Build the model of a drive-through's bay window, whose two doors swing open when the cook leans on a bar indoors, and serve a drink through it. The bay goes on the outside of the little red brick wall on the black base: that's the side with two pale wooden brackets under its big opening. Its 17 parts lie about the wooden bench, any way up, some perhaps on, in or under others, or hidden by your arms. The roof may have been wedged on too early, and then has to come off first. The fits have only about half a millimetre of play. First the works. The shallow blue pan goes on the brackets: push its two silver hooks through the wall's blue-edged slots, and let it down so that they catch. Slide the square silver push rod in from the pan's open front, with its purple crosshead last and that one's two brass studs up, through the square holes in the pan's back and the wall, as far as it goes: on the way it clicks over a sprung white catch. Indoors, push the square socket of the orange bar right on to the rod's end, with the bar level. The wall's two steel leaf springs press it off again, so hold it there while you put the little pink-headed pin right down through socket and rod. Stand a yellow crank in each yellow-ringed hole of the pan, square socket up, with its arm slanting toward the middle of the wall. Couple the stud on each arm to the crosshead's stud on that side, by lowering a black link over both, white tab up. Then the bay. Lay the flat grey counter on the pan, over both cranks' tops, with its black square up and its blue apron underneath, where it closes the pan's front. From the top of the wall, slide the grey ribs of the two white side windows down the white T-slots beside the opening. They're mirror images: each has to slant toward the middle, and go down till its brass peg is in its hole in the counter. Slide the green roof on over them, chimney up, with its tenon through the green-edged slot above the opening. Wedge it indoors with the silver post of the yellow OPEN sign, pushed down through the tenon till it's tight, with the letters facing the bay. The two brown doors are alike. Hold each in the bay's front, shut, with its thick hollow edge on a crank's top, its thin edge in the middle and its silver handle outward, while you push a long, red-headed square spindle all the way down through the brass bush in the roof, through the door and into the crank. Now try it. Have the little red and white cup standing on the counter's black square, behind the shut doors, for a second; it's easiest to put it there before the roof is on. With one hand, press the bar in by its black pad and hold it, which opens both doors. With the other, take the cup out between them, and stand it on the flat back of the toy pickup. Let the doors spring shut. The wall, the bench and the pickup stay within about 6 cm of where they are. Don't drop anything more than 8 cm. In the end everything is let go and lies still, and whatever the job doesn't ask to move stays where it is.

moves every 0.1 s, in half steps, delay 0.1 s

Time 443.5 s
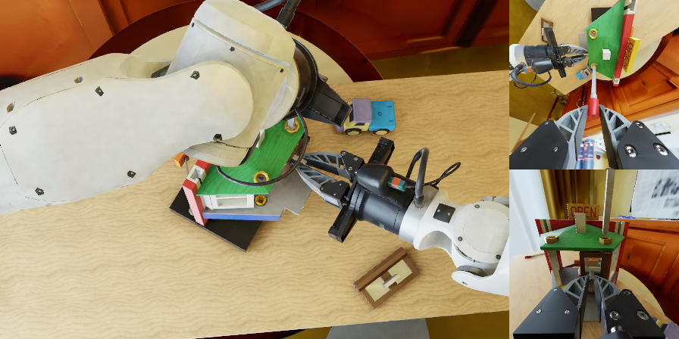C573 R513714320417527548550500587006e603628269 L511664328525587542414500551016e420616274

R489500507
R489500507
R489500507
R491500507
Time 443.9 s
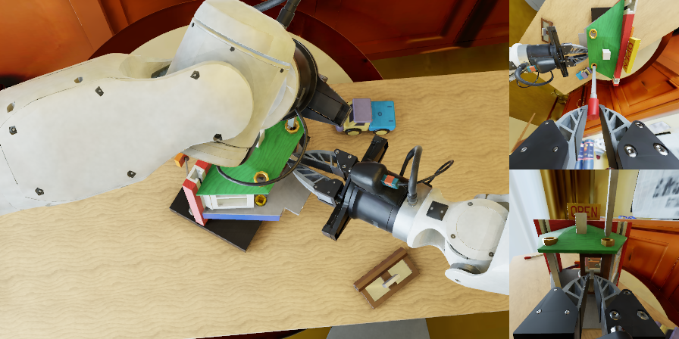C573 R511715320416527547549500587006e602629270 L511664328525587542414500551016e420616274

R496500506
Re500506494
hold
hold
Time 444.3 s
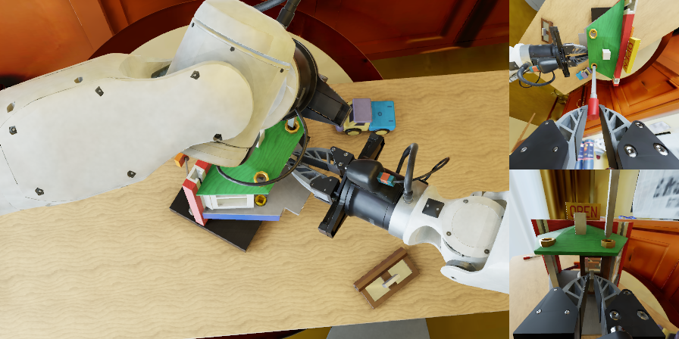C573 R510714321416527548550500587006e602630270 L511664328525587542414500551016e420616274

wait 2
L500502498
L502504498
L502506498
L500510498e496482506
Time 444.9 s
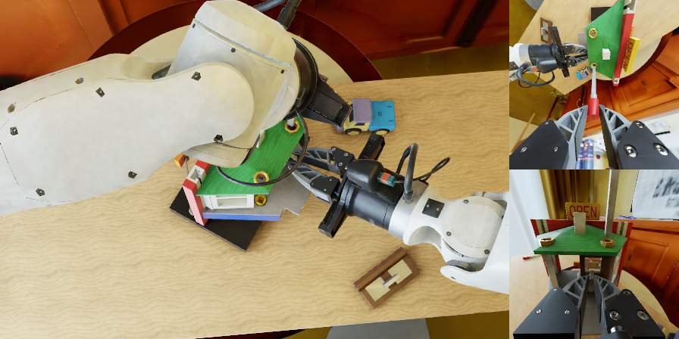C573 R510715321416527548550500587006e602630269 L511664328525587543414500551016e420615275

L500512498e496480506
L494510504
L496512502
L498512500
